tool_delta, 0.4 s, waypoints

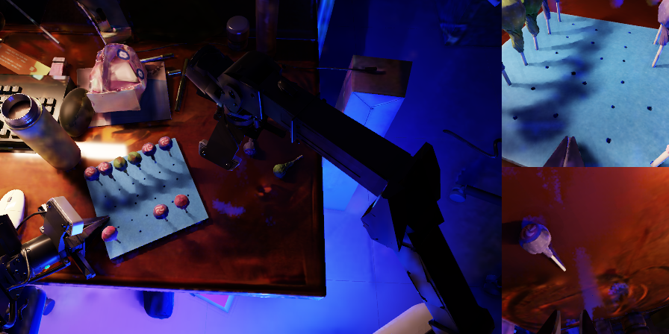R -18 673 403, -2 94 35, -88 -18 43, 14. L -281 750 228, 69 38 61, 66 0 -75, 0. Camera 766, 0 91 41, 100 0 0

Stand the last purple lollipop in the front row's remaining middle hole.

R487488520511508466501 L495503501500498498500
